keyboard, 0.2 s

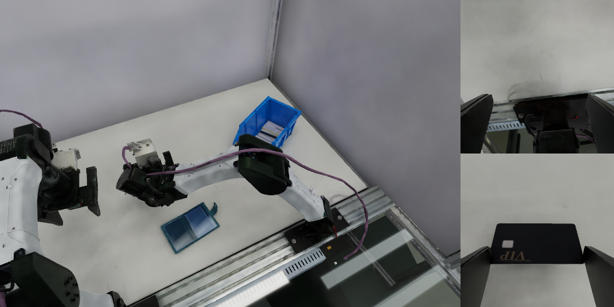R -250 716 489, -32 36 87, 93 -4 36, 85. L -381 615 290, -3 99 16, 96 -1 27, 87. Camera 815, 0 79 62, 100 0 0

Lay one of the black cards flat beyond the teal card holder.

R> a7 f26 w8 q1 x3
